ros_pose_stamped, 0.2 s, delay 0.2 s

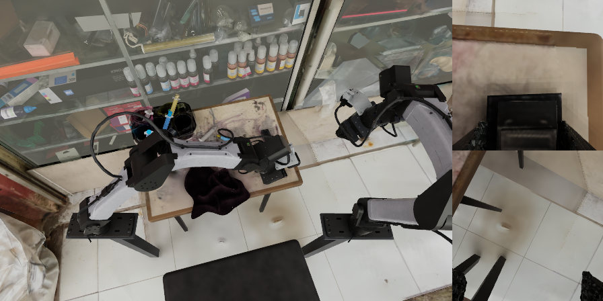R 268 -369 159, 30 24 -92, 63 -78 1, 79. L 182 -166 20, 18 -51 -84, -96 -27 -4, 48. Camera -182 1 837, 48 1 -88, 0 -100 -1
right_pose: {position: {x: 0.2683, y: -0.3690, z: 0.1590}, orientation: {x: -0.924, y: -0.328, z: -0.184, w: 0.062}}
right_gripper: {position: 0.0788}
left_pose: {position: {x: 0.1818, y: -0.1658, z: 0.0199}, orientation: {x: 0.763, y: -0.582, z: 0.236, w: 0.155}}
left_gripper: {position: 0.0479}

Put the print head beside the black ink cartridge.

right_pose: {position: {x: 0.2681, y: -0.3690, z: 0.1587}, orientation: {x: -0.924, y: -0.328, z: -0.185, w: 0.063}}
right_gripper: {position: 0.0787}
left_pose: {position: {x: 0.1789, y: -0.1758, z: 0.0182}, orientation: {x: 0.753, y: -0.586, z: 0.236, w: 0.186}}
left_gripper: {position: 0.0374}
